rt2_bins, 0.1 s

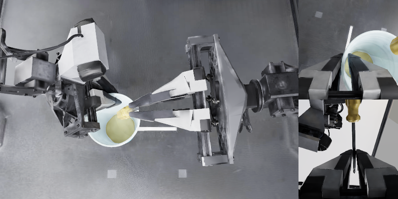R -37 8 359, -9 99 -6, -98 -10 -19, 4. L 22 56 206, 4 -63 -78, -97 -20 12, 5. Camera -123 -4 691, 28 0 -96, 0 -100 0

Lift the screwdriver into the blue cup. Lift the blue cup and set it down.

0 128 128 128 128 128 128 255 128 128 128 128 128 128 255
